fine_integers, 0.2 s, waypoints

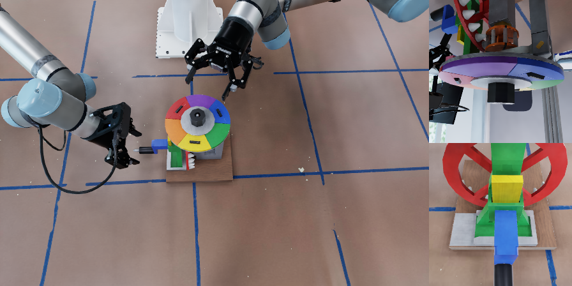R 522 -170 67, 2 50 -87, 100 -4 0, 86. L 499 21 305, 82 -51 -25, 53 85 0, 87. Camera 863 -5 804, -43 7 -90, 7 100 4
52164,-16958,6698,-19675,-18914,-5227,8617,49881,2106,30494,5029,17698,-3918,8743

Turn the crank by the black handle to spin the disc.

52010,-15943,5551,-19731,-18787,-5236,8689,49919,2137,30442,5132,17755,-3912,8726
